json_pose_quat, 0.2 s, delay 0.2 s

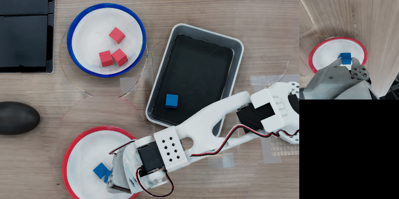R 295 125 48, 38 14 -92, 18 96 22, 19. Camera 234 124 666, 0 -21 -98, -100 -2 0
{"arm": {"position": [0.295, 0.125, 0.048], "rotation": [0.183, 0.112, 0.972, 0.093], "gripper": 0.019}}

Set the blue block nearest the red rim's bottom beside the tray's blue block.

{"arm": {"position": [0.291, 0.117, 0.068], "rotation": [0.195, 0.119, 0.968, 0.099], "gripper": 0.006}}
